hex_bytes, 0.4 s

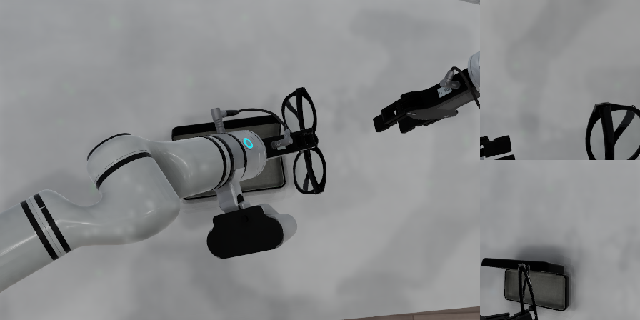R 204 747 258, -52 85 -10, 84 53 14, 40. L 87 770 240, 56 75 34, -79 62 -6, 6. Camera 924, 0 96 27, 100 0 0

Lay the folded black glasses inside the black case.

80080080080080080059F8358DE7B17168A2B50FFF
